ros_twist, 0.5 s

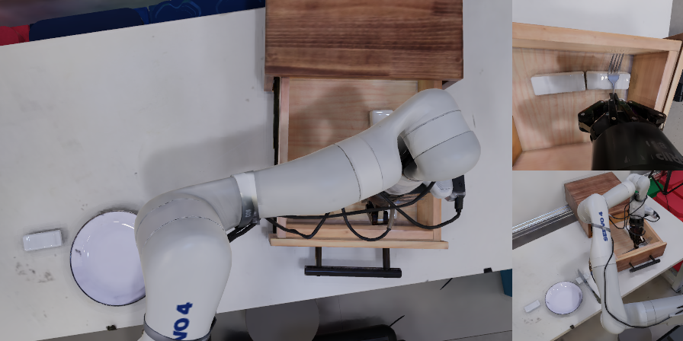R 491 -116 55, -16 -6 -98, -94 -31 17, 6. Camera 418 83 1003, 7 2 -100, 27 -96 0

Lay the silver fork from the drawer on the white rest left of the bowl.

twist: {linear: {x: 0.002, y: 0.044, z: 0.152}, angular: {x: 0.00, y: 0.00, z: 0.00}}
gripper: {position: 0.000}
